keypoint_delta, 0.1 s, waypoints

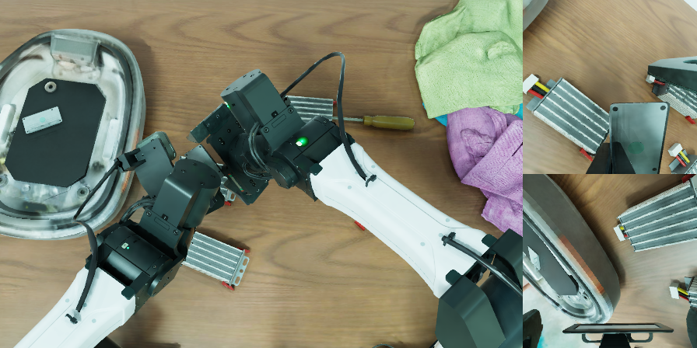R -69 739 284, -59 78 21, 55 58 -59, 90. L -98 741 261, 6 68 73, 83 -44 33, 2. Camera 906, 1 94 33, 100 -1 0

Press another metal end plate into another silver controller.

R497501496499500503506505500 L500500501497503497505499500
